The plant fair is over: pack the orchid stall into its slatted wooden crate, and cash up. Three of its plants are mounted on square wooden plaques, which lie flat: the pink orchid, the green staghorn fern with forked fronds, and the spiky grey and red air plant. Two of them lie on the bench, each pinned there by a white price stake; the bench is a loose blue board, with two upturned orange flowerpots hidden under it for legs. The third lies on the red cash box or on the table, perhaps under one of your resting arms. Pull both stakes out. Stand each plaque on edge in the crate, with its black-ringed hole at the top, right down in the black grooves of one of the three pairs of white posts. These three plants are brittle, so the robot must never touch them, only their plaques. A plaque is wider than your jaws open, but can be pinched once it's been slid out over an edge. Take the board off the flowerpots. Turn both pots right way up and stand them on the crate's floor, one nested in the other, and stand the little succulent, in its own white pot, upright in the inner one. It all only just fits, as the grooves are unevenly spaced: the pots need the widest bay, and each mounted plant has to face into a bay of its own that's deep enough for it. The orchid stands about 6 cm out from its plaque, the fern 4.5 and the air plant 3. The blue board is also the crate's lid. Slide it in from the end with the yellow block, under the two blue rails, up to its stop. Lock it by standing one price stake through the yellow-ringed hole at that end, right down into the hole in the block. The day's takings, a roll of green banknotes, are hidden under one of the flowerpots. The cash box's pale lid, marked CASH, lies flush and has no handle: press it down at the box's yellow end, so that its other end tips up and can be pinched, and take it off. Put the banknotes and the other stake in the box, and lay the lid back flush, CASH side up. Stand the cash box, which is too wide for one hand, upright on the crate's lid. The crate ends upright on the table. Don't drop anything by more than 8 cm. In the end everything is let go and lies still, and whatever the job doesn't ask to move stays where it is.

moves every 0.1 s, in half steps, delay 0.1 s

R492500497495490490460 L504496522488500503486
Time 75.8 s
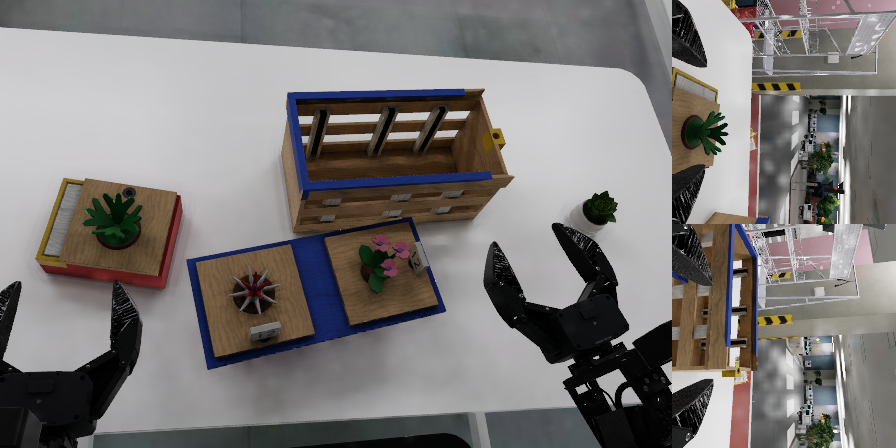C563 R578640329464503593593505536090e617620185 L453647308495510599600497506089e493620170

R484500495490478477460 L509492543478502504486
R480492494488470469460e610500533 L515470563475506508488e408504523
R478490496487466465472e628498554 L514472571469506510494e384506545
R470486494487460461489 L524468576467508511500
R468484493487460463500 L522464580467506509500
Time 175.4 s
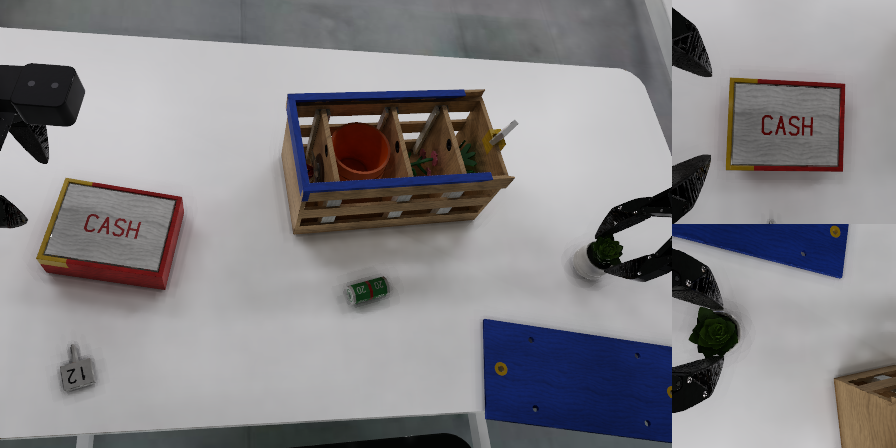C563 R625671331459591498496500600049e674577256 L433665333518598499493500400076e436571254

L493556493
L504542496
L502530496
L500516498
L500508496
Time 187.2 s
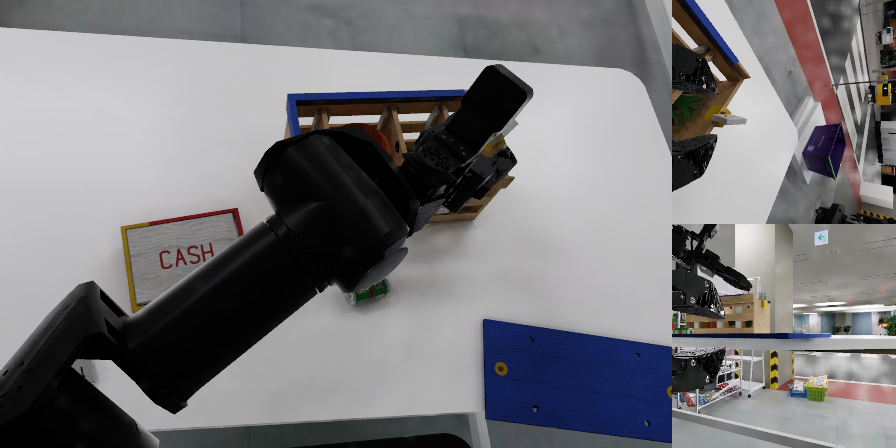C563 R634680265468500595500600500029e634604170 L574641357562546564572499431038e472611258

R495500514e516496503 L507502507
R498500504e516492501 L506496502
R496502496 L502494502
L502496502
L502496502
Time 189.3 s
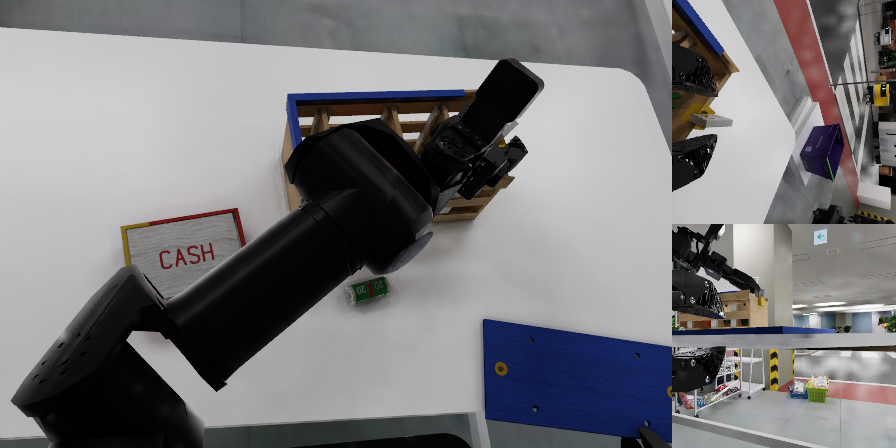C563 R631680273467501594500600499029e639605173 L580645364562545564572499431038e480610263

R497498514e518494505 L508508505
R494500506498500500471 L506504502500500500462
R496500504498500500471 L502504502500500500462
R498498502500500500480 L500504500500500502471
R500500502500500500495 L500502498500500502490e496494506
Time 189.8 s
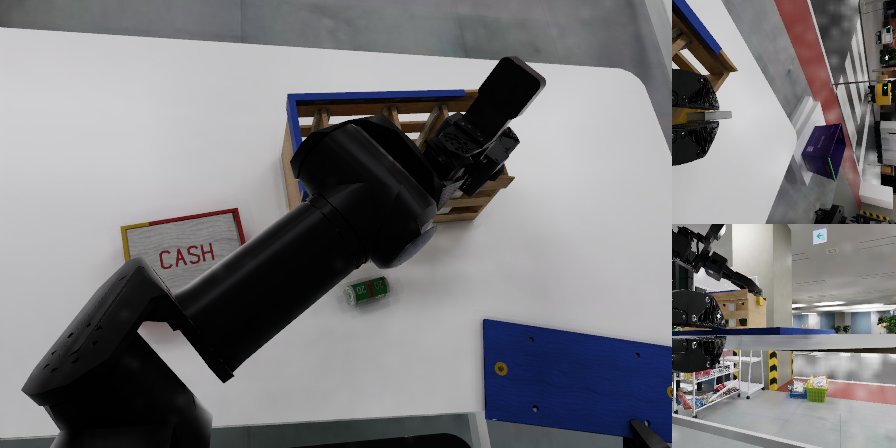C563 R631680275467501595500600499006e641605174 L581646365562546564572499431008e481609264

R500500502500500500495 L500502498500500500493
R500498502500500500495 L500502498500500500493
R500500502 L498504498498500500493
hold
hold
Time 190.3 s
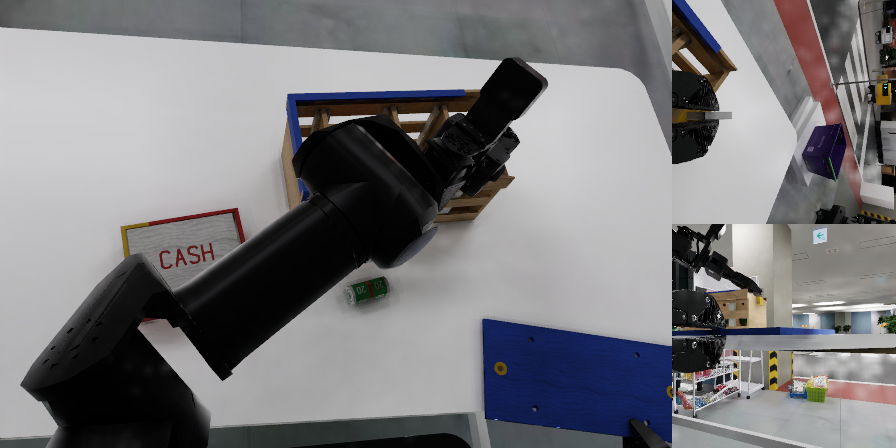C563 R631680275467501595500600499006e641604174 L582646365562546564572499431007e481608264

hold
hold
R500472504 L500494500
R502444506 L500488500
R508414529499498508495 L500480500
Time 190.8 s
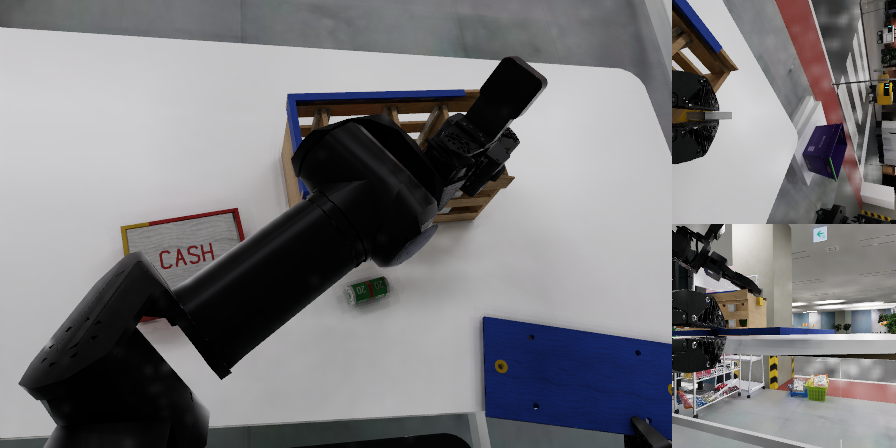C563 R631675276467501595500600499006e642602172 L582646365562546563572499431007e481608265

R512404553497496516495 L500476502
R516394572497494516495 L500476502
R516396574495492518495 L500476502
R518400580497492516495 L500474502502498500493
R519406586497492514495 L500472504502494500493e495488510
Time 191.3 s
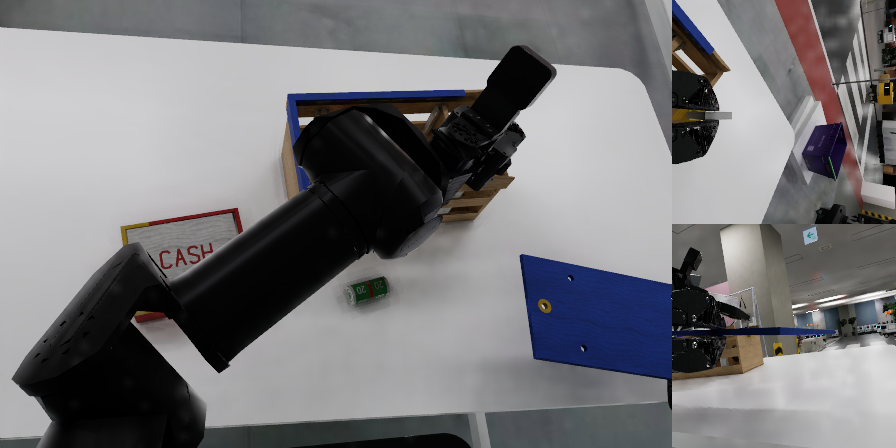C563 R634654291464502593486599492006e650594172 L581641365562546564572499431007e480607265

R520428600499490508495 L502474502500492498493e499490508
R521444614504490500495 L502476500502492500493
R524474622506490494495 L504484498500488500493
R526494622509490491495 L508484499500486498493
R524506624509488487495 L508488497500488498493
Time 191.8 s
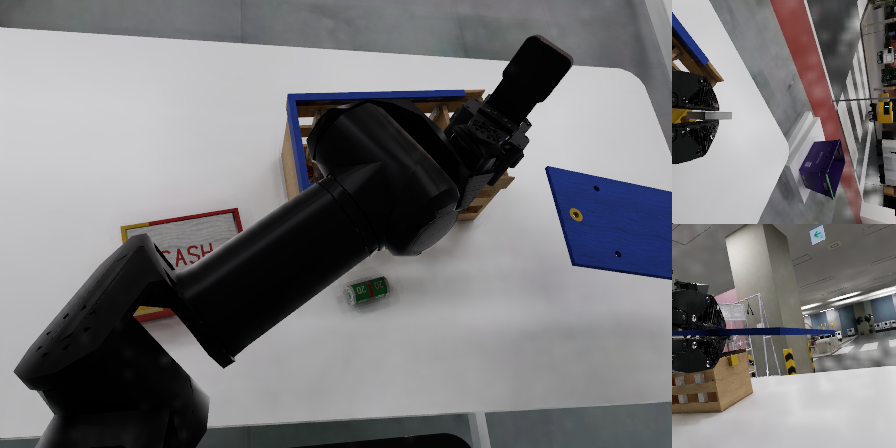C563 R639641318456501590484598491006e664596190 L580637366555546570579500438007e481606266

R524508624509488487495 L506490498500488498493
R524508620509490487495 L506488498500486498493
R525508614507492489495 L506488496500486498493e510498505
R522504600507492491495 L508488497500488498493e507494507
R519500590507494491495 L504490500500488500493
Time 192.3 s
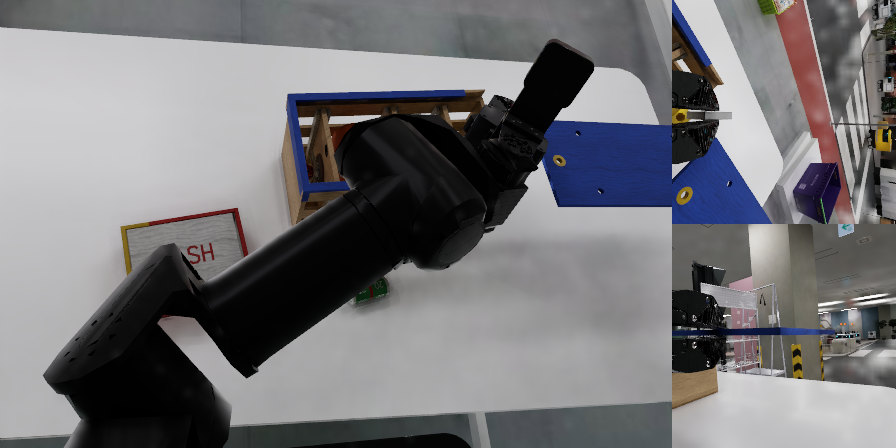C563 R646645350446501584497600497006e669601225 L580635365544546577587500450007e485608266

R516500574505496492495 L506490498500486498493
R513498561504496496495 L506490496500486498493
R510498545504498498495 L506490496500488498493e514498505
R505496533504500498495 L506488498500488498493e511494507
R503496516 L504492500500494500493
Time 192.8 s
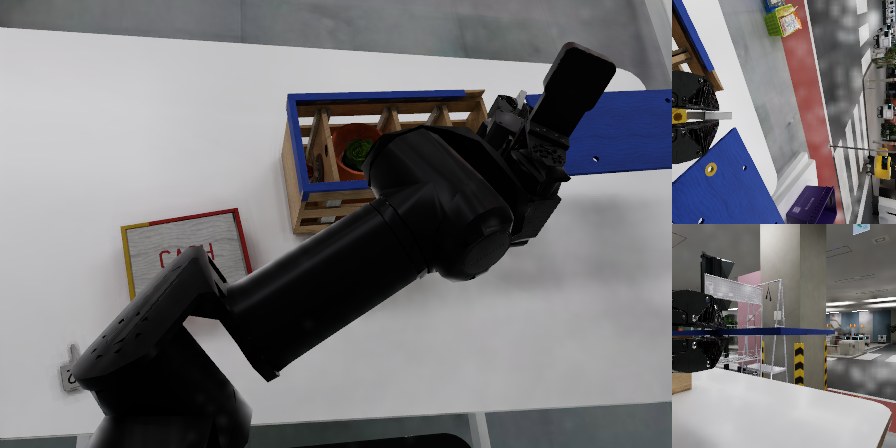C563 R649646362444502583502600499006e666601244 L580633365535546582592499461008e488608266

R500496506 L506496498
L504496500
hold
L504498500
hold
hold
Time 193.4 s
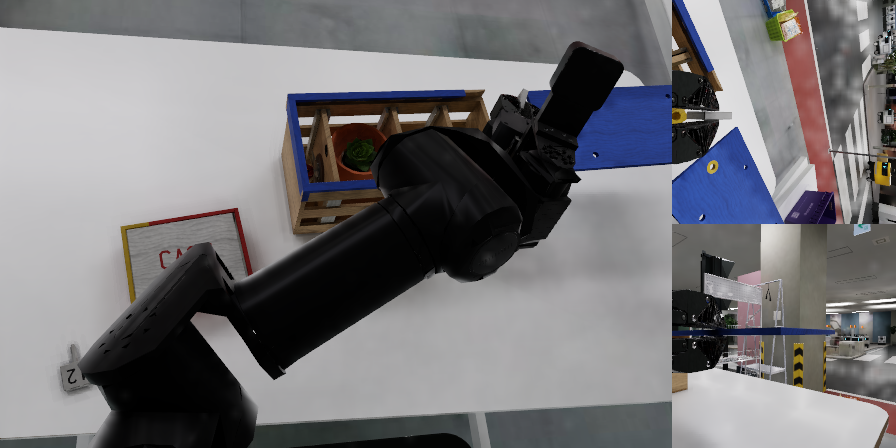C563 R649646364444501583502600500006e665601245 L581633365534546582593499462008e489608266

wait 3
R482502497
R464504493
R457506489
R467504491
R474502494
R486502497
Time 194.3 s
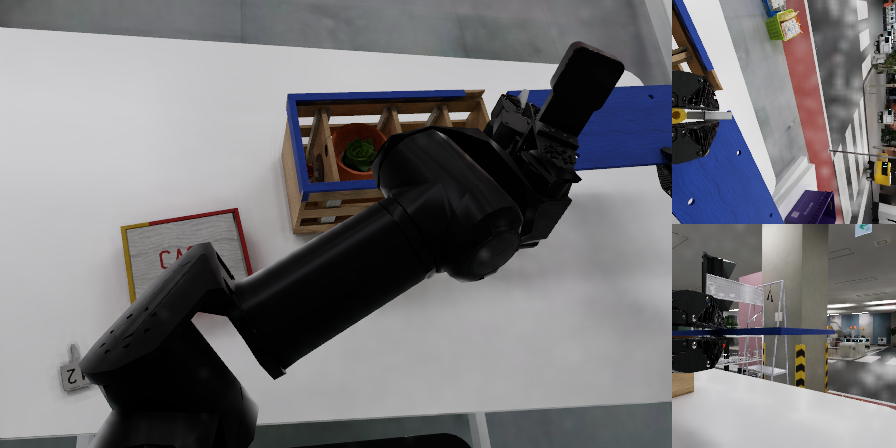C563 R641647362444501583502600500006e665604240 L581633365534546582593499462008e489608266

R488502495
R488502497
R484502497
R486502497
R488502497
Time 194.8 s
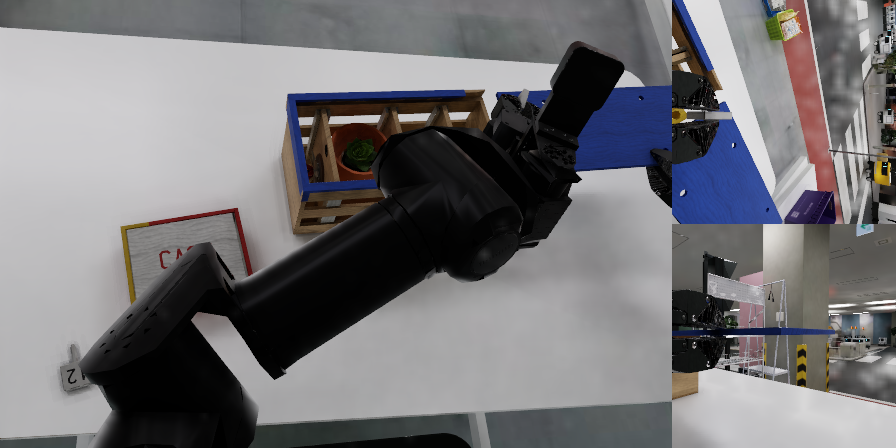C563 R637647362444501583502600500006e664605238 L581633365534546582593499462008e489608266

R488502497
R492502497
hold
hold
hold
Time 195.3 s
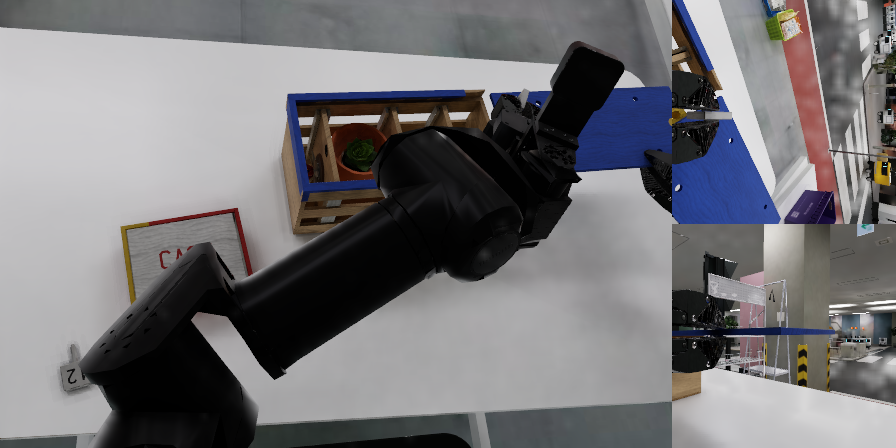C563 R635647361444501583502600500006e664606237 L581633365534546582593499462008e489608266

hold
R498500500
R494502498
R490502497
R488504497
R486502497
R486502497
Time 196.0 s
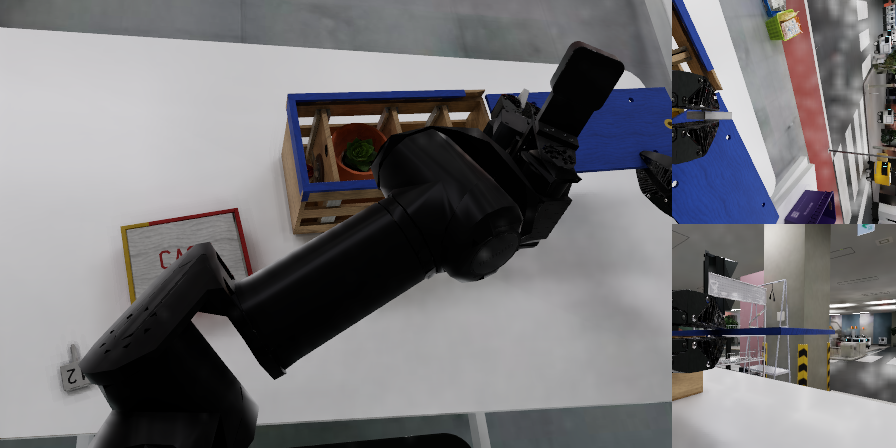C563 R634648361444501583502600500006e664607236 L581633365534546582593499462008e489608266

R486502497
R488502499
R488504499
R486506497
R484508497
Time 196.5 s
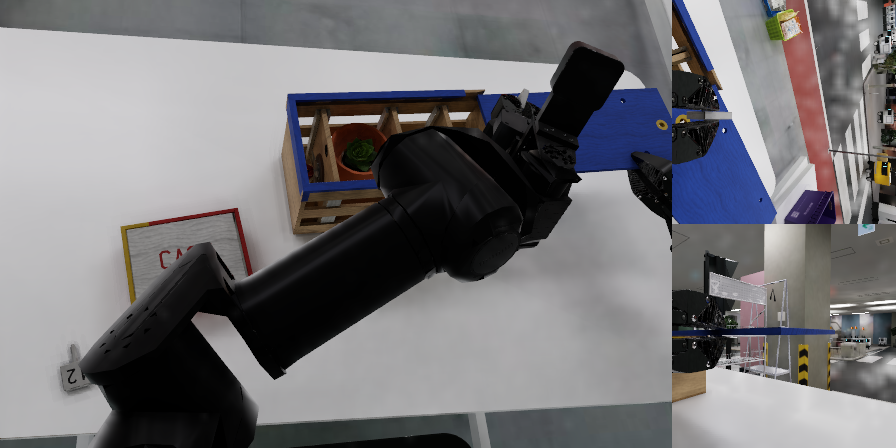C563 R630648360444501583502600500006e663608234 L581633365534546582593499462008e489608266

R484506497
R484504497
R482504495
R482504495
R482504497
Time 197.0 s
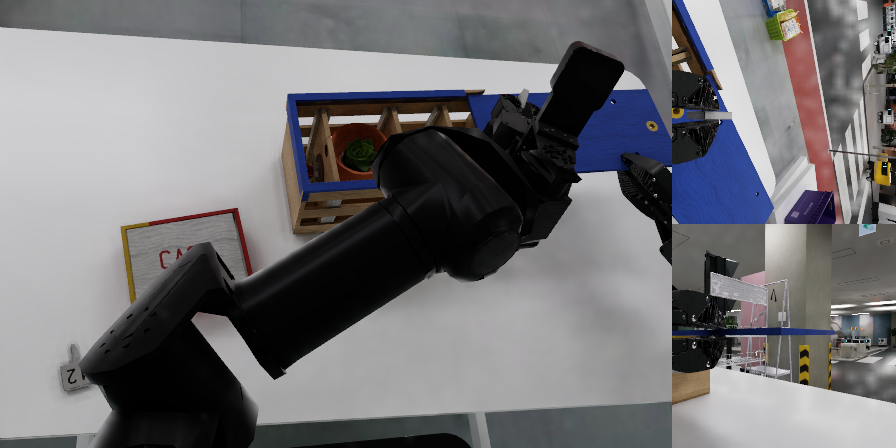C563 R626649360444501583502600500006e662609233 L581633365534546582593499462008e489608266

R488504497
R488504497
R486504497
R484504495
R490504495
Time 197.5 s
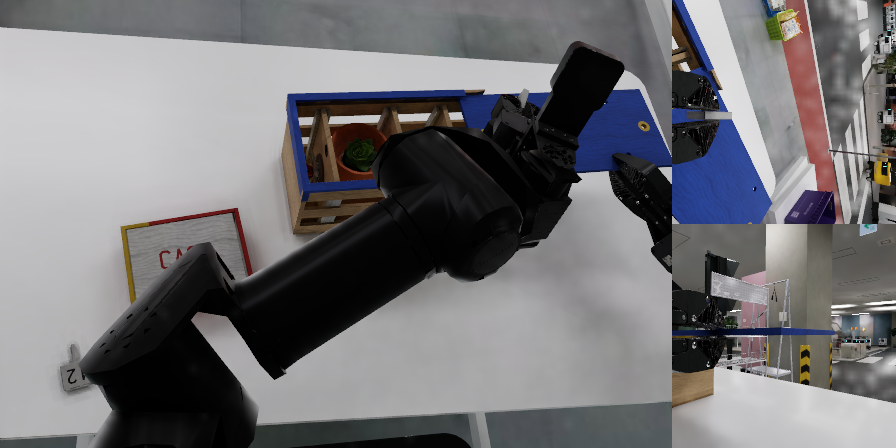C563 R623649359444500583502600500006e661610231 L581633365534546582593499462008e489608266

R496504498
R498504500
R498504500
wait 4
R482502497
R465502491500502500495
R449502486
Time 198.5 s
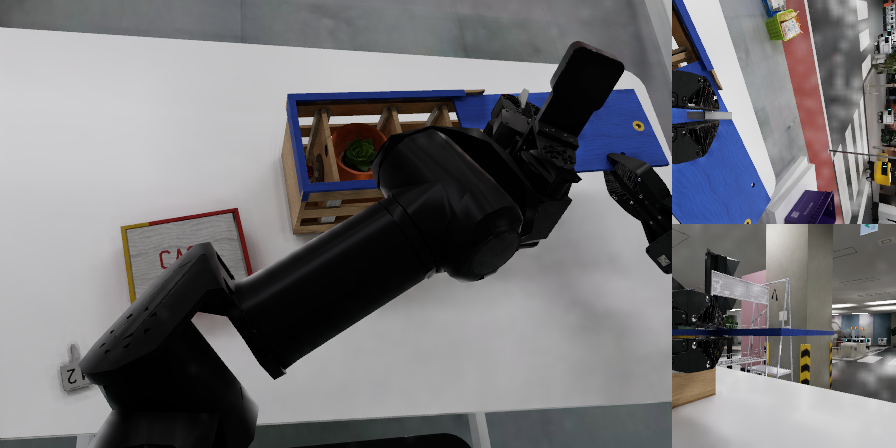C563 R619649359445501583502600501006e659612229 L581633365534546582593499462008e489608266

R443504485
R439502487
R435502485
R457502489
R463504489
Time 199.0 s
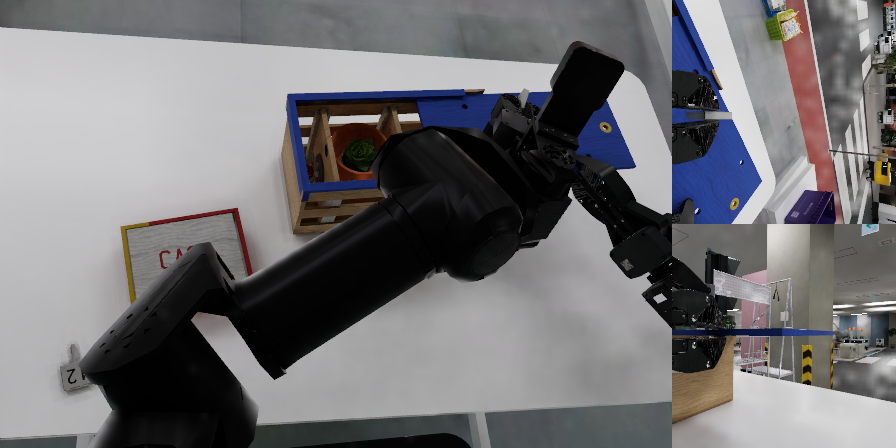C563 R607649357445500584502600501006e655616225 L581633365534546582593499462008e489608266

R461502491
R455504488
R473504492
R479502492500498502495
R479502492
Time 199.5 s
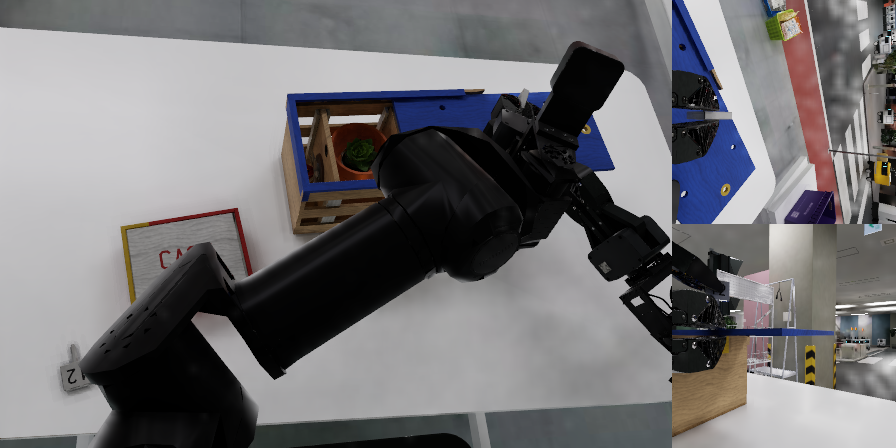C563 R599649356445500584502600501006e652618223 L581633365534546582593499462008e489608266

R475502492
R479502492
R484502495
R484502495
R482502495
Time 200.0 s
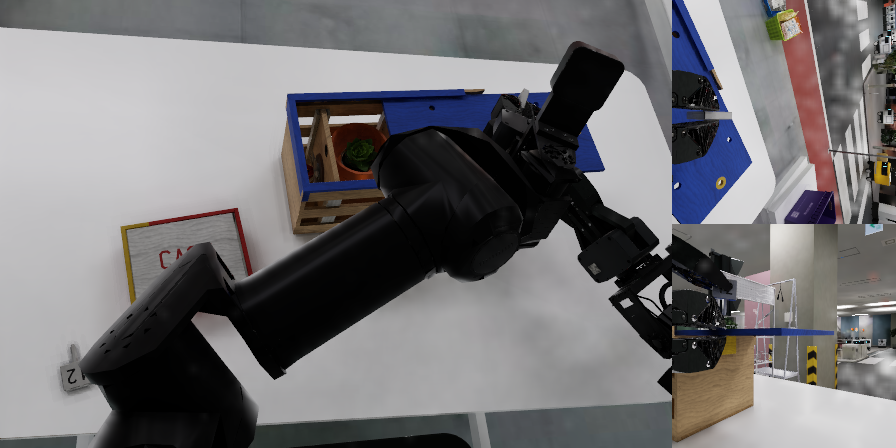C563 R596649355445500583501600501006e650619223 L581633365534546582593499462008e489608266

R481502492
R487502493
R492502495
R496502496
R496502496
